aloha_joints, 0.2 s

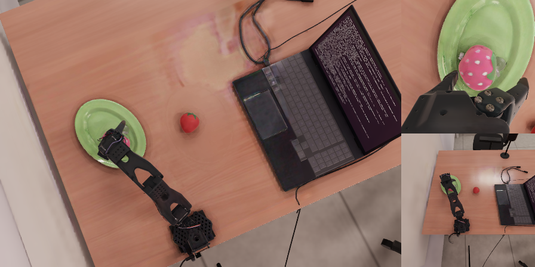R joints -20 40 -47 85 -73, 276 96 65, 19 8 -98, 57 -82 5, 75. Camera -96 15 1587, 19 -9 -98, -44 -90 0
[-0.358, 0.693, -0.814, 1.482, -1.270, 0.65]

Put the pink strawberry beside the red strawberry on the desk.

[-0.358, 0.693, -0.812, 1.482, -1.270, 0.65]
